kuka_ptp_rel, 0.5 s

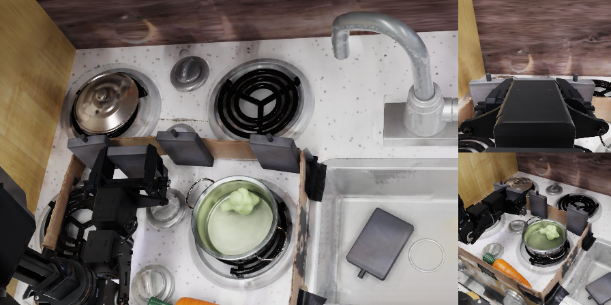R joints 39 31 55 38 -82 -1, 303 123 68, 99 3 -10, 3 -100 0, 48. Camera 9 -191 705, 41 28 -87, 9 -96 -26

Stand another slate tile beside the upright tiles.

PTP_REL {A1 0.41, A2 2.66, A3 -1.51, A4 -0.26, A5 -0.52, A6 0.17}
GRIP(40.9)
